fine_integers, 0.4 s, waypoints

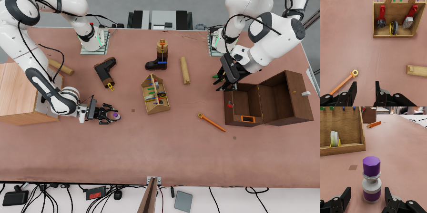R 596 -266 25, 3 90 -44, 100 -3 -1, 63. L 498 322 285, 9 -36 -93, -97 -24 0, 36. Camera 836 32 936, -32 -1 -95, -2 100 0
59629,-26626,2487,-15660,-15067,-9715,6347,49815,32154,28538,22635,-17740,4352,3595

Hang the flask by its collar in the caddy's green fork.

60400,-25814,1716,-15584,-14947,-9920,6425,49791,32158,28548,22633,-17737,4348,3552
